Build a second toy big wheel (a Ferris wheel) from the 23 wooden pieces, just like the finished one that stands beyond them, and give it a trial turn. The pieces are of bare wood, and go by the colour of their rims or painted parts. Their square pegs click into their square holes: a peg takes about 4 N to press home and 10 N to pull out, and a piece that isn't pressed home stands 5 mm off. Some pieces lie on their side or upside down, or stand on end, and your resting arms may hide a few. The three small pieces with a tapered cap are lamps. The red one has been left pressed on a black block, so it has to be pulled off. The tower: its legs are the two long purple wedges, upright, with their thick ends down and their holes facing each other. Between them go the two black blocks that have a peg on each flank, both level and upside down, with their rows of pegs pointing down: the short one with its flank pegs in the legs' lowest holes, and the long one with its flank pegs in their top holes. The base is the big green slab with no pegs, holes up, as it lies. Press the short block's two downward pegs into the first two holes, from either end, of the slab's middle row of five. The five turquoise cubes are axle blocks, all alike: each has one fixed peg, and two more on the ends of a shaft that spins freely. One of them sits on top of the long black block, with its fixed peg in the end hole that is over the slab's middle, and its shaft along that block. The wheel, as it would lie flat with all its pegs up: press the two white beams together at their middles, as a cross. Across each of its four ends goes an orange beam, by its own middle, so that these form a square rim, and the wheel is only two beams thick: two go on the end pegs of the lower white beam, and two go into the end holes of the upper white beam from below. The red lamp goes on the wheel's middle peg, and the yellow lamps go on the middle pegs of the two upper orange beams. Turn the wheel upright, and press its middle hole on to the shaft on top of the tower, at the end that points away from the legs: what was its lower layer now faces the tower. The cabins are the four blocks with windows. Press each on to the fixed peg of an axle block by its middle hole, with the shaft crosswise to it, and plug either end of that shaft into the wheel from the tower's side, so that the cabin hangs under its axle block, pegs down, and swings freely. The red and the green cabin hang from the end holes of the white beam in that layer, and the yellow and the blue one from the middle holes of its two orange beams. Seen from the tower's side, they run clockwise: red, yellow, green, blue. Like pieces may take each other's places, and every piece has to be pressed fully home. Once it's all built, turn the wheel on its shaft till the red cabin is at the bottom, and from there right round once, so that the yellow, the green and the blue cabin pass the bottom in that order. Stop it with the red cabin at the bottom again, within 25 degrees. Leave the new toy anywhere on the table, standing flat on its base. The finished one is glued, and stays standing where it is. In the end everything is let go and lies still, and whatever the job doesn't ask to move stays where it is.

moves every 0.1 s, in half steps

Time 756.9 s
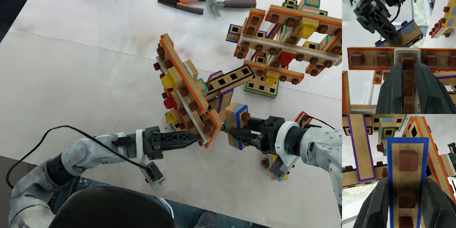C568 R532623290439567542428476435031e567597229 L512625282599498511502600501013e426638258

R493504495e498482492
R490504494
R491510496
R496508501
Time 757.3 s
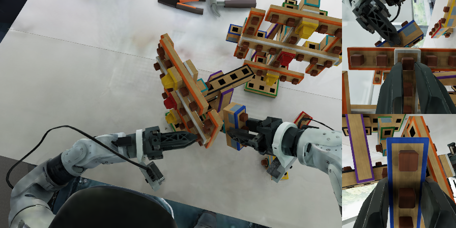C568 R531623290440567543428476435031e567596228 L512625282599498511502600501013e426638258

R497508503
R497510503
R495508503
R495508503
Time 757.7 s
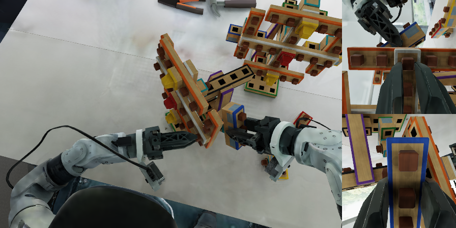C568 R531624290440568543427477435031e567596228 L512625282599498511502600501013e426638258

R494508499
R491506496
R492500492504508491490
R491496488508518482490e500476473
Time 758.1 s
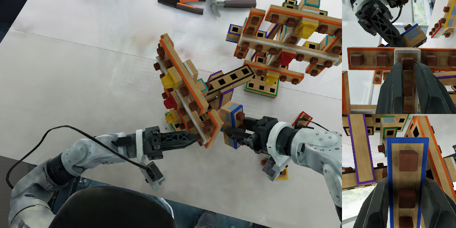C568 R531624291442568545426479436031e567596228 L512625282599498511502600501013e426638258

R492492481511526477490e499470466
R490494482511528477490
R487496480510526479490
R486494483510524479490
